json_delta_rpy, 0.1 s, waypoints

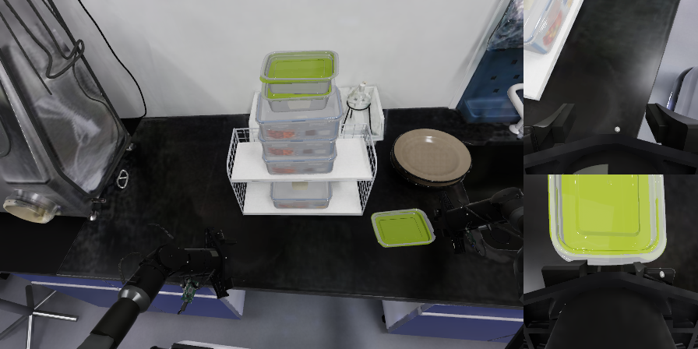R 414 -335 23, 15 50 -85, 97 12 23, 22. L 242 197 122, 36 -46 -81, -91 -36 -20, 85. Camera 3 5 813, 59 18 -79, 12 -98 -13

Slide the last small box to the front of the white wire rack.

{"right": {"position": {"x": -34.8, "y": 54.4, "z": -5.9}, "rotation": {"roll": 2.4, "pitch": 10.3, "yaw": -1.6}, "grip": 0.27}, "left": {"position": {"x": 0.3, "y": -0.6, "z": 0.5}, "rotation": {"roll": -0.3, "pitch": 0.0, "yaw": 0.0}}}
